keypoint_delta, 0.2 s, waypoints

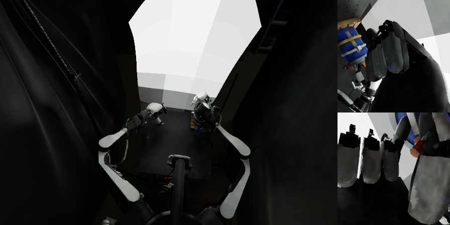R 266 994 708, 2 100 -3, 8 -3 -100, 17, tips 39 94 67, 41 51 71, 22 74 4, 36 74 -10, 49 73 -28. L -6 1082 693, 74 66 -13, 24 -7 97, 65, tips 22 -116 86, 21 -25 89, 23 -73 23, 40 -70 13, 57 -68 2. Camera 1168, 2 83 56, 100 -3 0

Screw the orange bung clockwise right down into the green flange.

R502464490497499510498500496t500500500i500501500 L500500500501500504499501495t500501500i500500500
